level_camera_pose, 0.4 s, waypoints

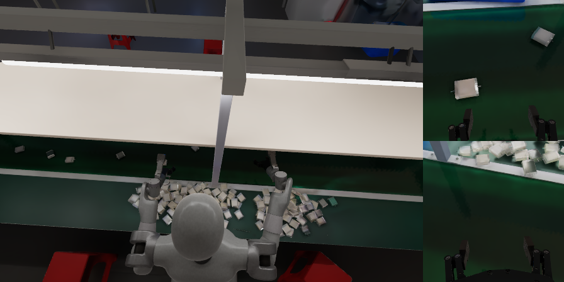R 330 1181 638, -18 57 80, 97 -1 23, 71. L -263 1236 608, 8 62 78, 100 -1 -9, 71. Camera 1371, 1 84 55, 100 -2 0
R583795410482557580597499523071 L434809402508562578600499491071

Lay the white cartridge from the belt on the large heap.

L427817410502580561600498498071
